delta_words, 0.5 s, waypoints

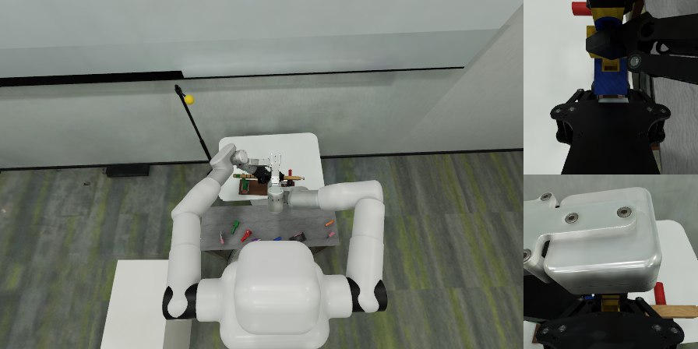R 37 1120 470, 2 68 74, 100 1 -4, 16. L 4 1211 475, 50 87 -2, -4 0 -100, 30. Camera 1368, -2 93 38, 100 2 0

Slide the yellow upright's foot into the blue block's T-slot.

R left 10 tipaway 0 close 7 L right 1 tipright 1 close 30
